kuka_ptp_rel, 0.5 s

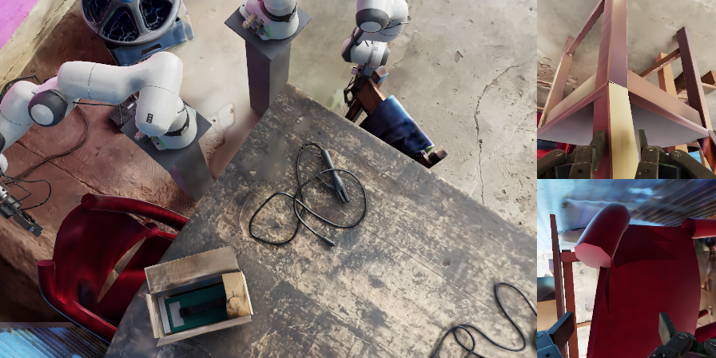R joints 30 -89 -138 -62 4 100 -40, -135 -855 -75, 91 -1 -43, -43 1 -91, 88. L joints 35 96 -1 -85 -82 131 1, 377 340 -387, 33 -68 -65, 90 44 -1, 38. Camera 671 -555 2015, -15 18 -97, 75 66 0

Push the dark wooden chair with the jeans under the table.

L: PTP_REL {A1 -0.06, A2 -3.13, A3 -2.05, A4 -5.62, A5 -2.48, A6 1.71, A7 2.74}
L: GRIP(38.1)
